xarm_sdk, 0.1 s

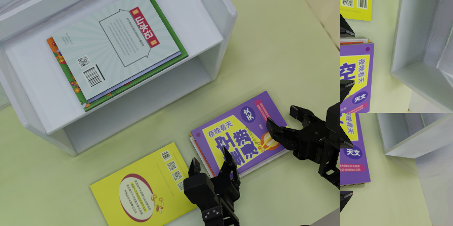R 322 -265 68, 79 28 -55, 14 -95 -29, 64. L 290 -81 68, 81 -22 -54, -1 -93 36, 65. Camera 207 45 1086, 20 -7 -98, -33 -94 0
right.set_servo_cartesian([322.5, -265.2, 67.8, -152.2, -51.6, -14.0])
right.set_gripper_position(509)
left.set_servo_cartesian([289.5, -81.4, 68.1, 146.5, -49.6, 25.9])
left.set_gripper_position(512)

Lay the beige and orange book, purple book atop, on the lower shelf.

right.set_servo_cartesian([321.6, -264.6, 65.7, -152.0, -51.6, -14.3])
right.set_gripper_position(505)
left.set_servo_cartesian([289.6, -83.4, 67.2, 146.7, -50.2, 25.1])
left.set_gripper_position(505)
